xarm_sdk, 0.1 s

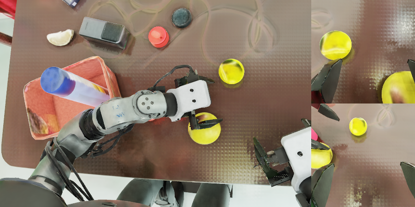R 193 -269 158, 70 36 -62, 43 -90 -4, 82. L 260 -143 81, 18 -74 -64, -97 -23 -1, 80. Camera 164 -193 695, 13 28 -95, 7 -96 -27
right.set_servo_cartesian([193.4, -268.8, 158.4, -176.5, -51.5, 22.5])
right.set_gripper_position(850)
left.set_servo_cartesian([259.5, -143.2, 80.6, -178.7, -49.8, -77.8])
left.set_gripper_position(836)

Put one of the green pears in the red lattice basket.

right.set_servo_cartesian([239.3, -244.1, 127.6, -177.4, -45.2, 29.8])
left.set_servo_cartesian([230.3, -115.3, 101.5, -180.2, -48.0, -84.0])
left.set_gripper_position(850)
